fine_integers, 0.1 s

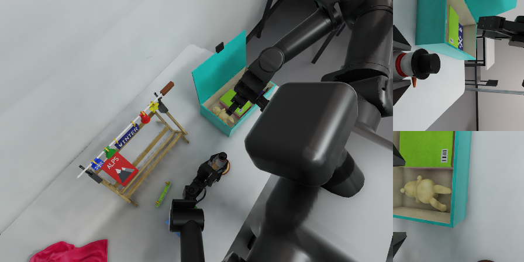R 301 -311 172, 23 3 -97, 5 100 4, 81. L 219 -98 102, -8 -96 -25, -100 8 0, 38. Camera 135 202 989, 26 -35 -90, -81 -58 0
30082,-31056,17212,771,29078,513,8056,21886,-9772,10169,13258,-14377,10234,3779

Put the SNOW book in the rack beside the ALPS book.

31230,-37325,14941,1087,29918,-576,9024,21669,-9953,8619,13184,-14377,10308,2738
